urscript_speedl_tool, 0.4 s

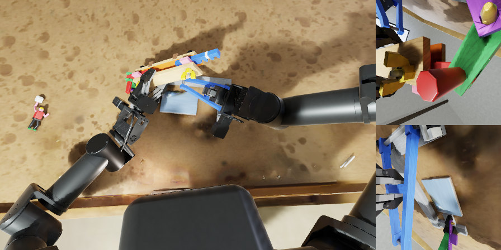R 75 748 370, -45 70 55, -81 -58 8, 16. L -97 649 376, 51 -26 82, -54 -84 6, 56. Camera 848, 0 95 31, 100 0 0

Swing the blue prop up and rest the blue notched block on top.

speedl(in_tool([-0.023, -0.006, -0.042, -0.43, 0.00, 0.24]), a=5) # right
rq_move(222) # right
speedl(in_tool([0.000, 0.000, 0.000, 0.00, 0.00, 0.00]), a=5) # left
rq_move(156) # left
